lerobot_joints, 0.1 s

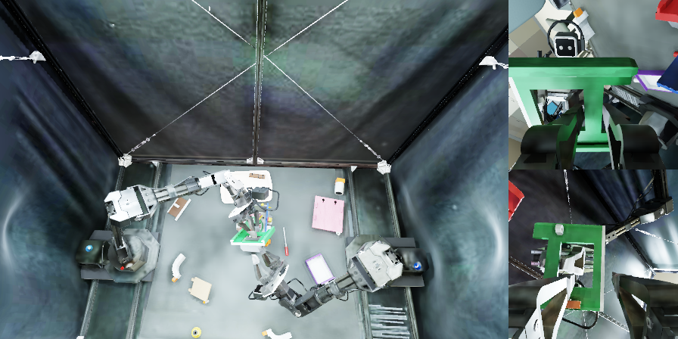R joints 29 23 28 -111 96 3, -23 -15 253, 70 64 30, -65 42 63, 41. L joints 30 16 2 -67 76 58, 49 -8 232, -74 -52 -43, 65 -38 -66, 17. Camera -212 12 1254, 44 -1 -90, 2 -100 2
{"right_j1.pos": 29.1, "right_j2.pos": 22.7, "right_j3.pos": 27.6, "right_j4.pos": -110.7, "right_j5.pos": 95.8, "right_j6.pos": 3.3, "right_grip.pos": 63, "left_j1.pos": 29.9, "left_j2.pos": 16.5, "left_j3.pos": 1.6, "left_j4.pos": -66.9, "left_j5.pos": 76.4, "left_j6.pos": 57.7, "left_grip.pos": 27}

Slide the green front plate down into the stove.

{"right_j1.pos": 29.7, "right_j2.pos": 22.6, "right_j3.pos": 26.5, "right_j4.pos": -110.5, "right_j5.pos": 96.0, "right_j6.pos": 3.9, "right_grip.pos": 64, "left_j1.pos": 29.9, "left_j2.pos": 16.5, "left_j3.pos": 1.6, "left_j4.pos": -66.9, "left_j5.pos": 76.4, "left_j6.pos": 57.7, "left_grip.pos": 0}
